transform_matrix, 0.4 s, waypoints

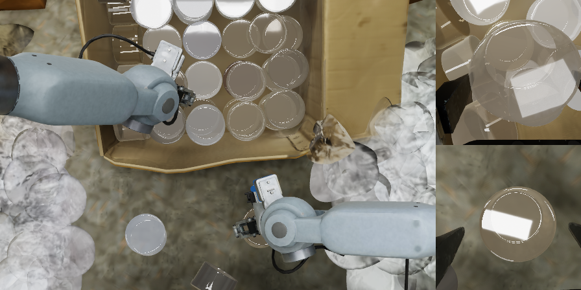R 306 -98 95, 20 7 -98, 29 -96 -1, 101. L 582 112 238, 49 0 -87, -35 -92 -20, 93. Camera 103 4 1195, 33 0 -94, -1 -100 0
right matrix: 0.936 0.292 0.199 0.306 0.284 -0.956 0.067 -0.098 0.210 -0.006 -0.978 0.095; gripper: 0.101
left matrix: 0.800 -0.349 0.488 0.582 -0.402 -0.916 0.003 0.112 0.446 -0.198 -0.873 0.238; gripper: 0.093

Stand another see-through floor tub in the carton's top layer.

right matrix: 0.932 0.303 0.199 0.303 0.296 -0.953 0.067 -0.100 0.210 -0.003 -0.978 0.086
left matrix: 0.796 -0.356 0.489 0.587 -0.407 -0.913 -0.002 0.110 0.448 -0.197 -0.872 0.232; gripper: 0.076
